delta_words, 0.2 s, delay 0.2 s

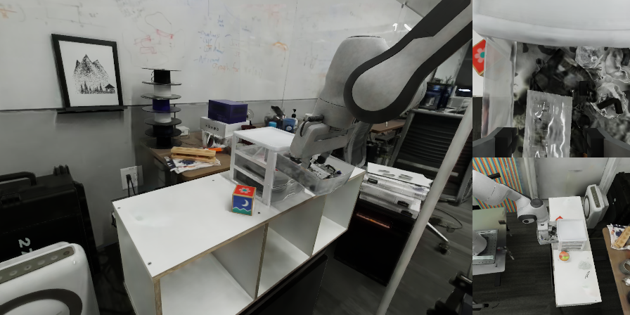R 215 210 539, -11 99 13, 79 0 62, 54. Camera 668, 3 37 93, 100 -7 0

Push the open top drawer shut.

R right 4 up 21 near 4 tipaway 2 tipleft 1 close 1
